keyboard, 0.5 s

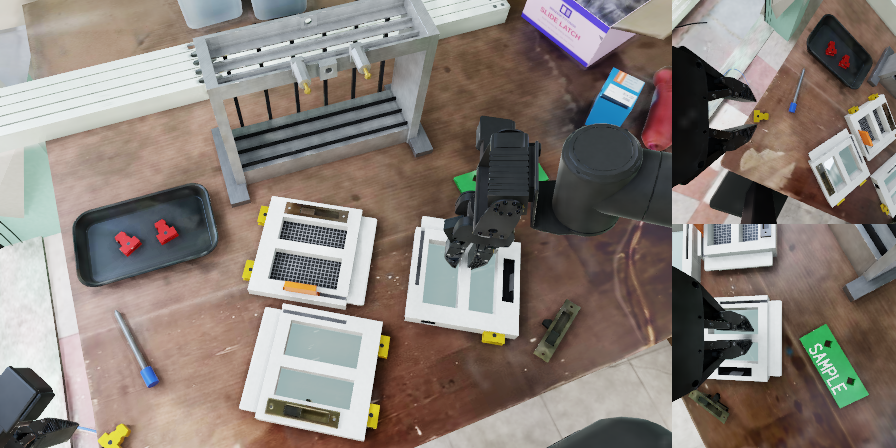R 202 761 323, -1 100 0, 98 1 -17, 16. L -318 720 53, 21 93 28, 80 0 -59, 46. Camera 783, 0 89 45, 100 0 0

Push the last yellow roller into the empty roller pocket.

R> x16 L> d2 f3 s8 e2 j1
